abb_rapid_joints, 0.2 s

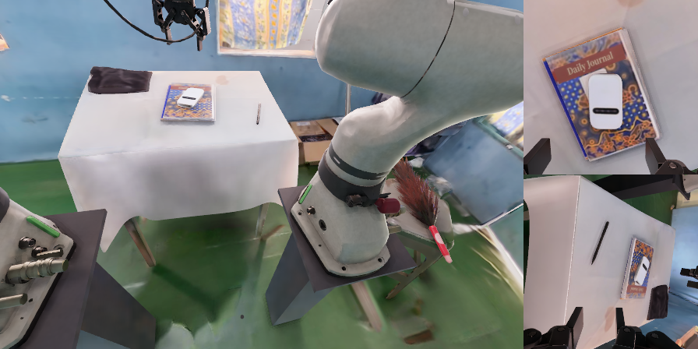R joints -32 27 -1 -93 34 85 129, 530 -454 253, -13 73 -67, -12 66 74, 35. L joints -22 15 -10 -116 4 130 -10, 502 -11 182, 0 0 -100, -43 -90 0, 88. Camera -244 -28 445, 64 -25 -73, -24 -96 12
T_ROB_R: MoveAbsJ [-31.6,27.1,-1.3,-92.7,33.6,84.7,128.8], vmax, fine, tool0;
T_ROB_R: g_MoveTo 34.7;
T_ROB_L: MoveAbsJ [-22.4,15.4,-10.1,-115.8,4.5,130.3,-10.4], vmax, fine, tool0;
T_ROB_L: g_MoveTo 87.6;

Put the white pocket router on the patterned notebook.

Stop;
